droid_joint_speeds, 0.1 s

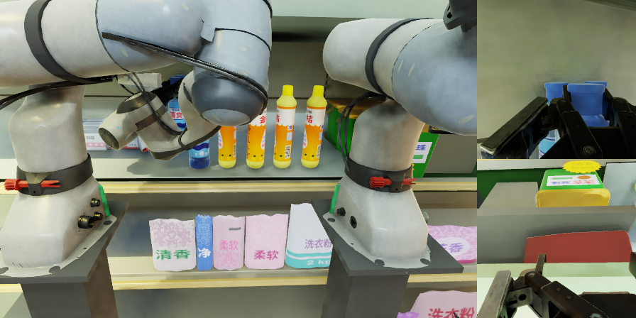R joints -16 -93 -34 -155 -23 95 -27, 141 -517 411, 50 -2 -86, 1 100 -1, 88. L joints 68 -82 -123 -157 130 101 -65, 509 149 212, 87 -39 29, -41 -91 0, 34. Camera -533 0 369, 92 -6 -38, -5 -100 2

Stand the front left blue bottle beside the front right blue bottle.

[0.00, 0.00, 0.00, 0.00, 0.00, 0.00, 0.00, 0.00, 0.03, 0.06, 0.00, -0.01, 0.03, -0.05, 0.03, 1.00]
